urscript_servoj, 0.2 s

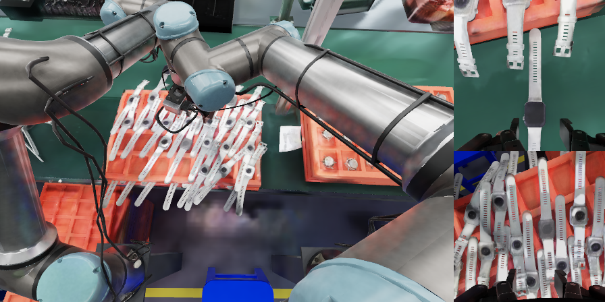R joints 119 -75 98 -112 -90 54, 432 87 164, -1 -1 -100, 43 91 -1, 50. L joints 76 -50 73 -114 -90 1, 743 253 70, 0 0 -100, 26 96 0, 53. Camera 72 -6 755, 39 1 -92, 2 -100 0
servoj([2.0753, -1.3152, 1.7021, -1.9508, -1.5727, 0.9471]) # right
rq_move(109) # right
servoj([1.3267, -0.8659, 1.2790, -1.9816, -1.5741, 0.0216]) # left
rq_move(101) # left

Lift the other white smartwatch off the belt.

servoj([2.0734, -1.3172, 1.7050, -1.9517, -1.5733, 0.9450]) # right
rq_move(108) # right
servoj([1.3229, -0.8652, 1.2842, -1.9857, -1.5741, 0.0210]) # left
rq_move(103) # left
